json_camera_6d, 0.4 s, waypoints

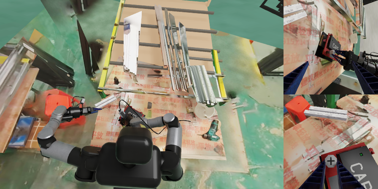R -172 200 1304, -51 -17 84, 72 -62 31, 26. L -363 133 1210, 79 -7 61, 57 -29 -77, 103. Camera 1379, 1 -42 -91
{"right": {"position": [-0.172, 0.200, 1.304], "rotation": [-0.472, -0.764, -0.439, 0.720, -0.621, 0.308], "gripper": 0.026}, "left": {"position": [-0.363, 0.133, 1.210], "rotation": [-0.233, -0.954, 0.190, 0.569, -0.292, -0.769], "gripper": 0.103}}

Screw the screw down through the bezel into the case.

{"right": {"position": [-0.173, 0.203, 1.310], "rotation": [-0.472, -0.764, -0.439, 0.725, -0.620, 0.300], "gripper": 0.013}, "left": {"position": [-0.363, 0.133, 1.210], "rotation": [-0.234, -0.954, 0.190, 0.569, -0.293, -0.769], "gripper": 0.103}}
